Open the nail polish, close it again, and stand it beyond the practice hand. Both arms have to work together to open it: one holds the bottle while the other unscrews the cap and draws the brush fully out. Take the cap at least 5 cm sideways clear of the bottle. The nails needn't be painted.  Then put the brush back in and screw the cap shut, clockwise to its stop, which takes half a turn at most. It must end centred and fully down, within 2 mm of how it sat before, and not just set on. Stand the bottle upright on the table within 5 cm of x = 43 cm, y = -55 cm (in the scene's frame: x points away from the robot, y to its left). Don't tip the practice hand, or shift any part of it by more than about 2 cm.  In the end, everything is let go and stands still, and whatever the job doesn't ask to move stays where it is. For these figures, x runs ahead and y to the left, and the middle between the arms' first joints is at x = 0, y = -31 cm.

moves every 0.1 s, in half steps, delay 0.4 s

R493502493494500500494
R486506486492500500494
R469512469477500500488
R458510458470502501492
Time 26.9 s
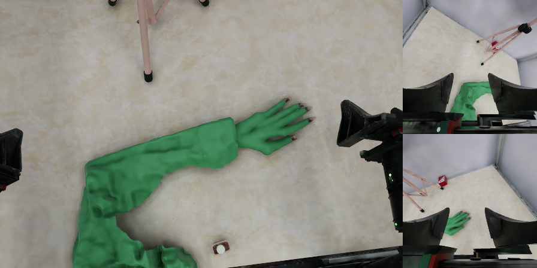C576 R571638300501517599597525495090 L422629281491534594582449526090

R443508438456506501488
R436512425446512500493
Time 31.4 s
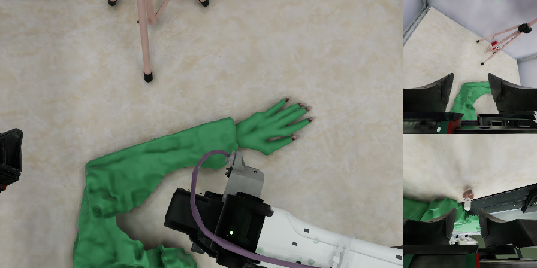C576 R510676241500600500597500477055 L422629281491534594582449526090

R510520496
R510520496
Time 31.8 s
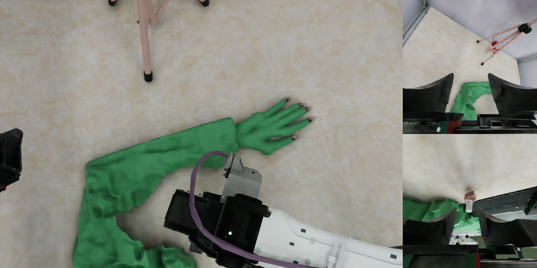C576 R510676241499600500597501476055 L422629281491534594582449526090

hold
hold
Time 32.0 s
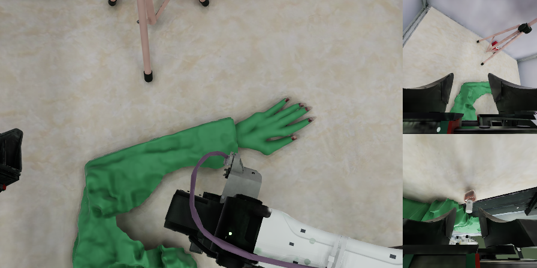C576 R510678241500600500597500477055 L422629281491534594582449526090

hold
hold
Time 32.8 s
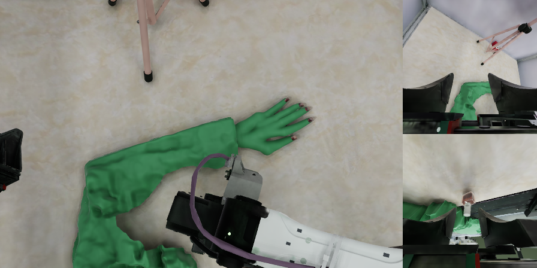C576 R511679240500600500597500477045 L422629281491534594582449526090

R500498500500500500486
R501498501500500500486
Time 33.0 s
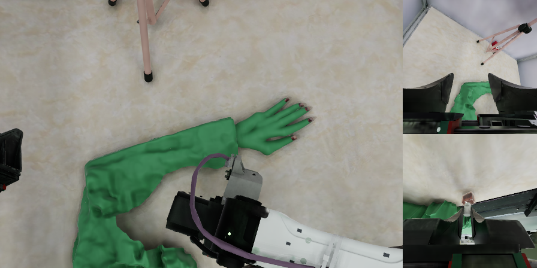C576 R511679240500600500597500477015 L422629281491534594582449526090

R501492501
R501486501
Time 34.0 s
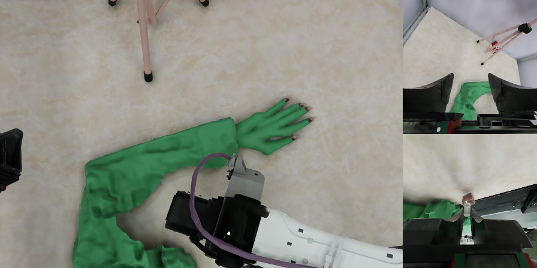C576 R511674240502600499597498477014 L423630281492535593582450526090

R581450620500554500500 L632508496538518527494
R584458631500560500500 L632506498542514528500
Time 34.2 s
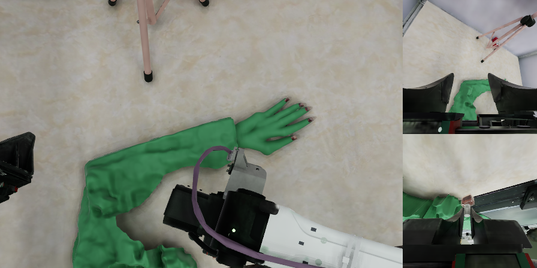C576 R511667244500600500596500472000 L430635281497536593585451521085

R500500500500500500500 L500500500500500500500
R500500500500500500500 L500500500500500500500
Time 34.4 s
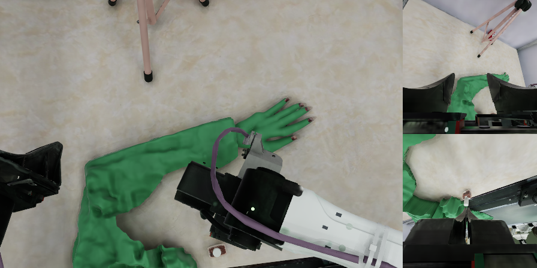C576 R516663252501600500592499460000 L442637279506532595589455509081

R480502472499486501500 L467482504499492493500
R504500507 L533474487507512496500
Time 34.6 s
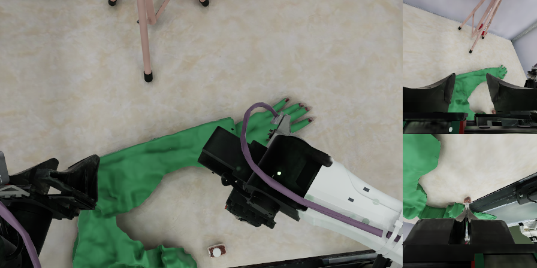C576 R523662262502600499583498445000 L456640276516525595592461495078

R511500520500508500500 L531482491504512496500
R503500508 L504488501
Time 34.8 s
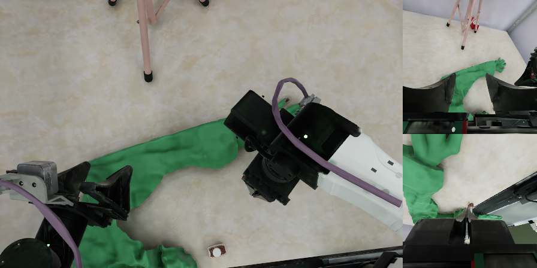C576 R523662261503600500585498447000 L451645278510530595593464502078

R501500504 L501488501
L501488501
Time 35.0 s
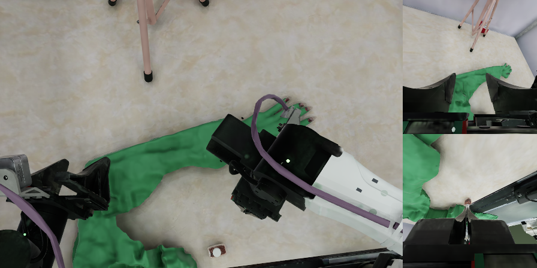C576 R523662261502600499584497446000 L456642276516527595592462495078

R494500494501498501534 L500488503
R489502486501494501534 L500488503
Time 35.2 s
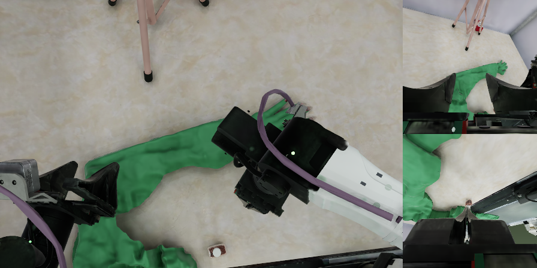C576 R523662262502600499584497445000 L456642276517527595592462494078

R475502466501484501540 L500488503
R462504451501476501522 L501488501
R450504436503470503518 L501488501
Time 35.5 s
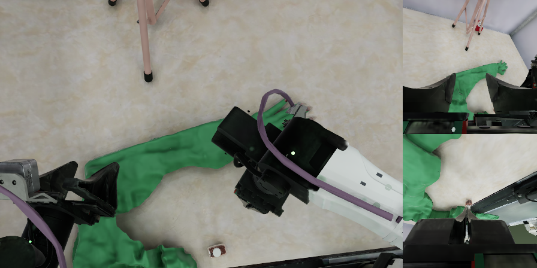C576 R523662262502600499584497445004 L456642276517527595592462494078

R448506434501468504508 L501488501
R446508438503470503500 L501488501
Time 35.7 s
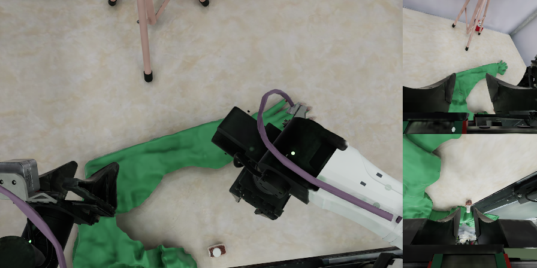C576 R523662261502600499585497447036 L456642276517527595592462494078

R445510439503472503500 L501492501
R449506452503478503500
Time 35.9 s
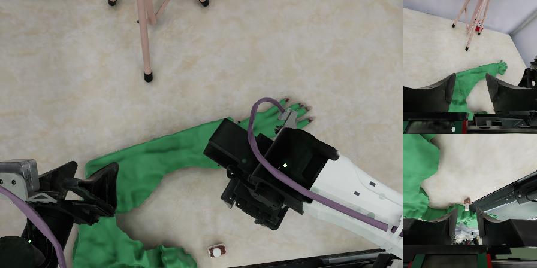C576 R519662255502600499589498454053 L456642276517527595592462494078

R455500466503484506500
R463494486504492507500
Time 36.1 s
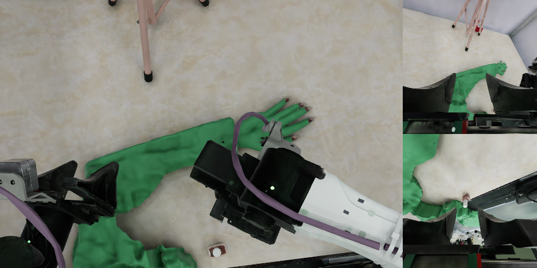C576 R516662250501600499593498462054 L456641276517526595592461494078

R470490499504498507500
R476490501503500506500
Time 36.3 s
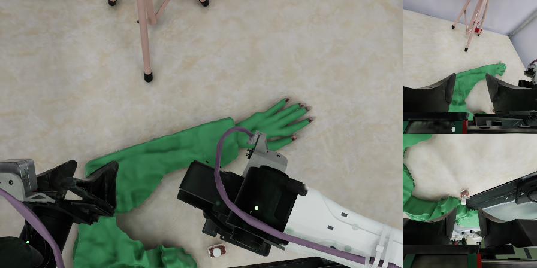C576 R514664244503600499595497470054 L456640276517526595592461494078

R477490503503500506500
R477492503
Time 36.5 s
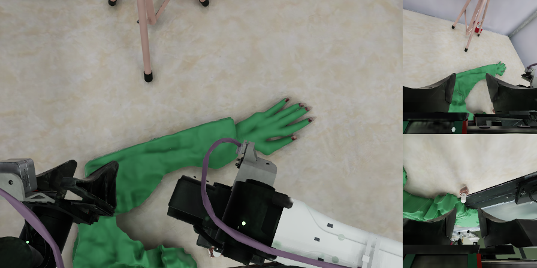C576 R513664243503600499596497473054 L456640276517526595592461494078

R479492501
R482494501
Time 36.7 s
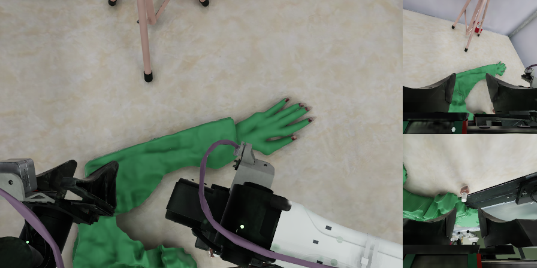C576 R512664243502600499596498473054 L456640276517526595592461494078

R489496500
R494498500
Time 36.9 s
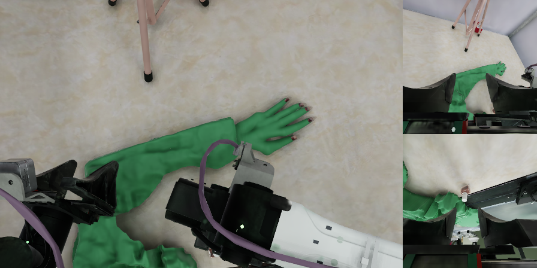C576 R512664243502600499596498473054 L456640276517526595592461494078

hold
hold
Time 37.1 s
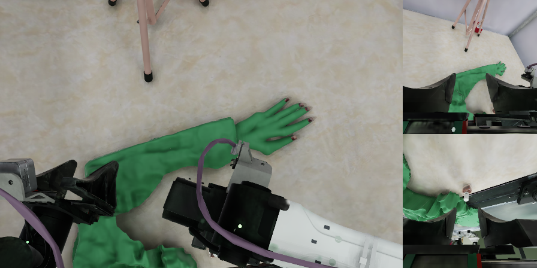C576 R510663243501600500596499473054 L456640276517526595592461494078

hold
hold
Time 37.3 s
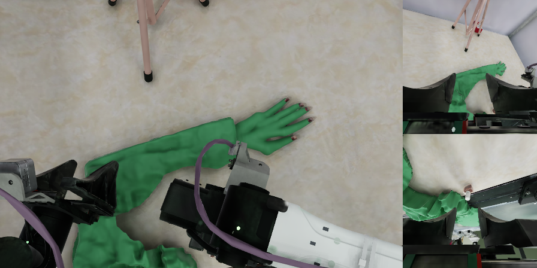C576 R510663243500600500596500473054 L456640276517526595592461494078

R500504500
R501506499
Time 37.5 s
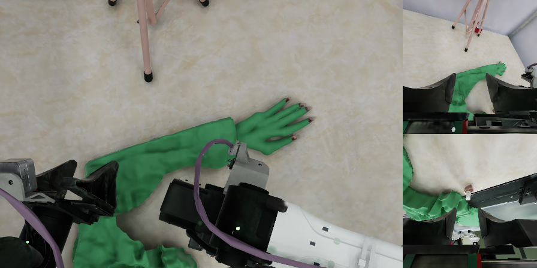C576 R509663243500600500596500473054 L456640276517526595592461494078

R500514494500496500500
R501522493
R503534489500494497500
R507546484499494496500
R513556484499494493500
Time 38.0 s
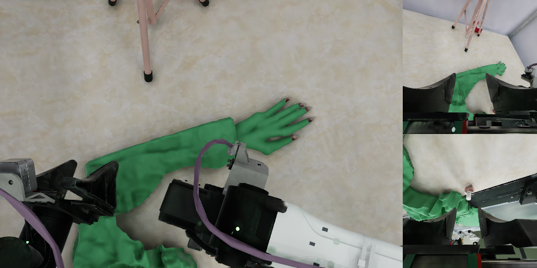C576 R509663243499600500596501473054 L456640276517526595592461494078

R514560486500496494500
R513560490
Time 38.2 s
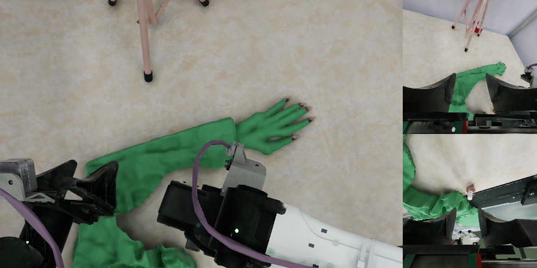C576 R507664242497600501597503474054 L456640276517526595592461494078

R511560492
R510554493
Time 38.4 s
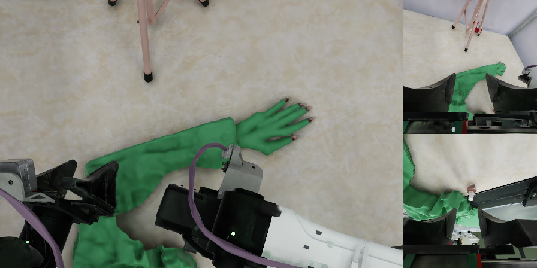C576 R507667241498600500597502476054 L456640276517526595592461494078

R510550493
R511540494
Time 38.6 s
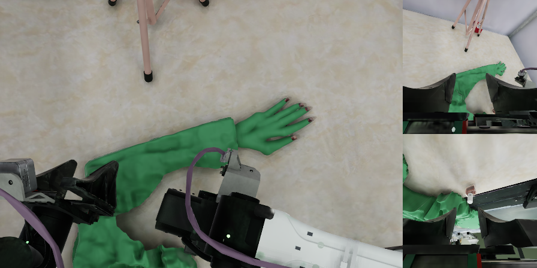C576 R508670240499600500597501476054 L456640276517525595592461494078

R513532496
R514524497
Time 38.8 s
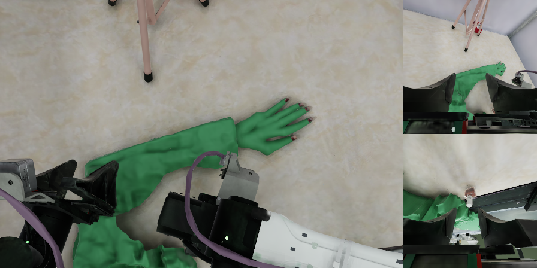C576 R508674240499600500597501477054 L456640276517525595592461494078

R517520497
R520520497499500493500
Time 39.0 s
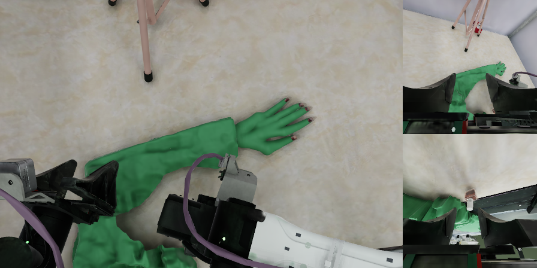C576 R507676240498600501597502477054 L456640276517525595592461494078

R521518496499500493500
R521516496499500493500
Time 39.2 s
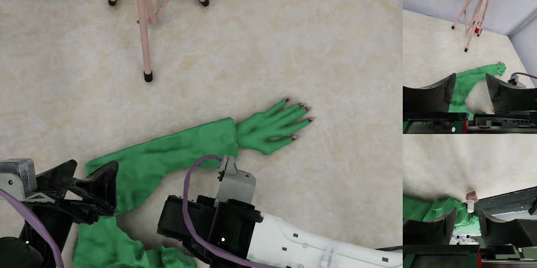C576 R506677240497600501597503477054 L456640276517525595592461494078

R513508499
R506502500
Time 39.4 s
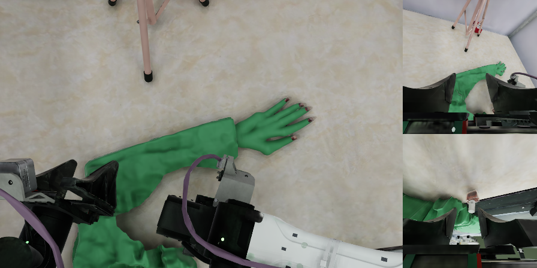C576 R506677240497600501597503477054 L456640276517525595592461494078

hold
hold
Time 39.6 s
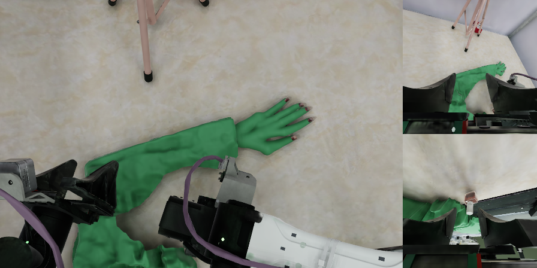C576 R508679239499600500597501477054 L456640276517525595592461494078

R500498500500500500460 L500502500500500500494
R500498500500500500460 L500500500500500500494
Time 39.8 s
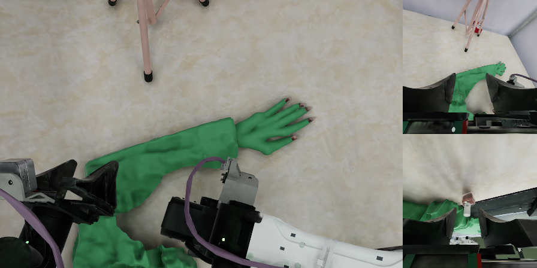C576 R509679239500600500597500477054 L456640276517525595592461494078

R500500500500500500460 L500502500500500500495
R500498500500500500484
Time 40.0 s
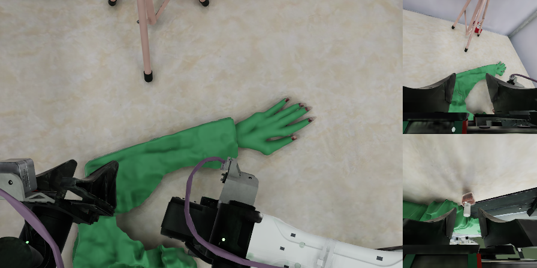C576 R509679239500600500597500477054 L456640276517525595592461494078

R500498500500500500486
R500498500500500500486
